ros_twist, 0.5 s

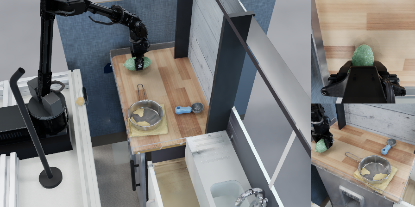R 273 160 29, 1 1 -100, -2 -100 -1, 39. Camera 121 -704 814, 16 65 -75, 97 -24 0

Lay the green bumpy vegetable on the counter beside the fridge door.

twist: {linear: {x: -0.001, y: 0.000, z: -0.007}, angular: {x: 0.01, y: 0.01, z: 0.00}}
gripper: {position: 0.050}
